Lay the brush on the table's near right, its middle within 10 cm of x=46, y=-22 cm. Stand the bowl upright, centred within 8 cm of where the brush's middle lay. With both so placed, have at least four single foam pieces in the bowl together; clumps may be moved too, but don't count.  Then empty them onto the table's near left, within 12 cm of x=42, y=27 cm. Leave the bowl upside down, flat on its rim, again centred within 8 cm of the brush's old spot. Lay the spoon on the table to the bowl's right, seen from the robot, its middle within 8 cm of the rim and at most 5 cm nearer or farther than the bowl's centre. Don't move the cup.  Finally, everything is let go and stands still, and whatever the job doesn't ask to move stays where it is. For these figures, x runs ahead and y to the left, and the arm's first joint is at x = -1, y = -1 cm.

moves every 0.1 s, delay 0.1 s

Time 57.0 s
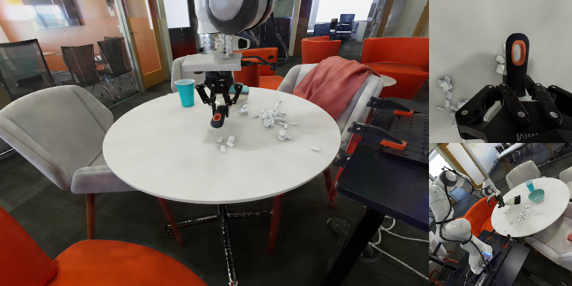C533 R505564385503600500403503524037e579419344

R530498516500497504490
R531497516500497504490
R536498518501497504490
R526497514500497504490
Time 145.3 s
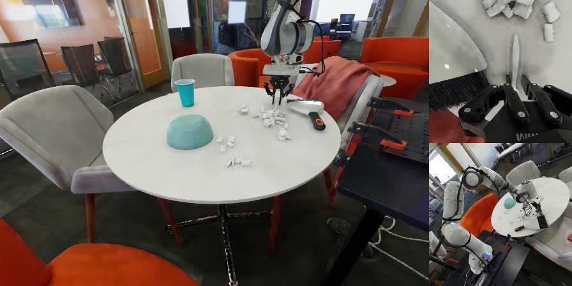C533 R568588463500600500408500539016e591438387

R501501499500500500485
R501501499500500500491
R501501499500499500491
R501501499500499499491
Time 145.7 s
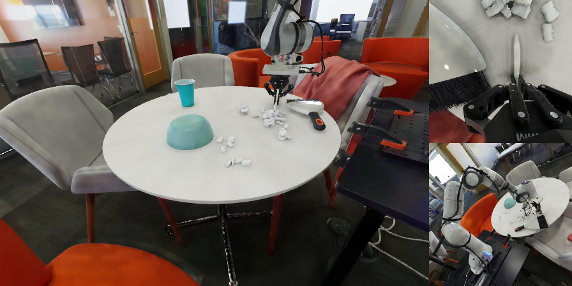C533 R568588463500600500408500539010e591438387

hold
hold
R502501499
R502501499
R502485499
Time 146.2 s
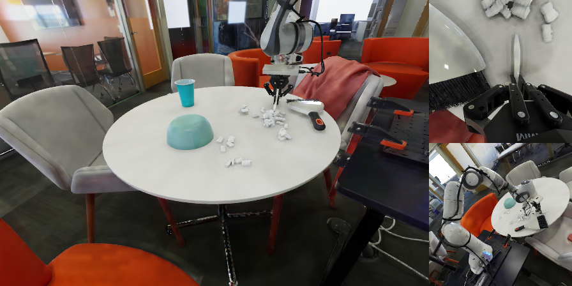C533 R568588463500600500408500539010e591438387

R502469499
R502456498e510468485
R501447494e514461481
R504458490
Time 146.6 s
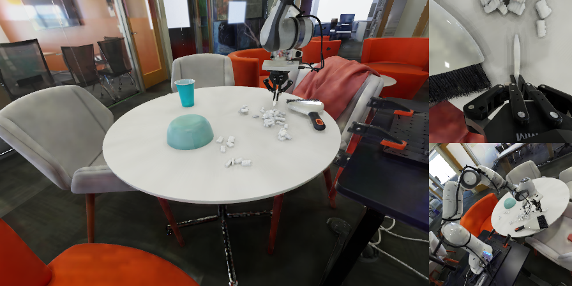C533 R567580466500600502408499538010e592435385

R506472488
R507486487
R507495488498500498491
R507497490
